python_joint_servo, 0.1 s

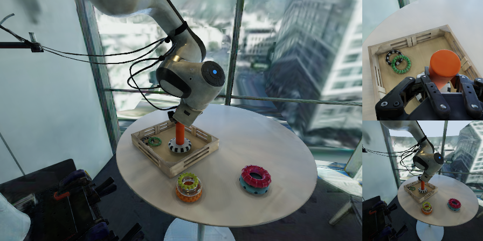R joints -1 25 -6 -119 68 129 50, 607 67 150, 21 67 -71, 95 -31 0, 40. Camera 207 -444 489, 55 69 -47, 78 -62 0
arm.servo_j([-0.018, 0.439, -0.098, -2.076, 1.187, 2.254, 0.879])
arm.gripper.move(0.040)

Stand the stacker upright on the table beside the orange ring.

arm.servo_j([-0.017, 0.421, -0.103, -2.079, 1.175, 2.244, 0.896])
arm.gripper.move(0.018)
